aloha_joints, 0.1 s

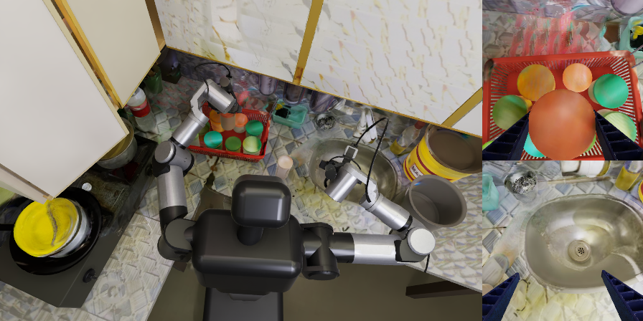R joints -3 -92 -24 -145 -65 90 -12, 358 -373 207, 63 -27 -73, -39 -92 0, 103. L joints -95 38 -41 -59 60 89 62, 605 110 240, 52 -9 -85, -17 -99 0, 75. Camera -193 20 1269, 47 1 -88, 5 -100 1
[-1.659, 0.668, -0.720, -1.024, 1.055, 1.554, 1.079, 0.73, -0.058, -1.601, -0.414, -2.537, -1.143, 1.565, -0.212, 1.00]

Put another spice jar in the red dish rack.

[-1.635, 0.669, -0.726, -1.044, 1.048, 1.541, 1.070, 0.33, -0.058, -1.601, -0.414, -2.537, -1.143, 1.565, -0.212, 1.00]
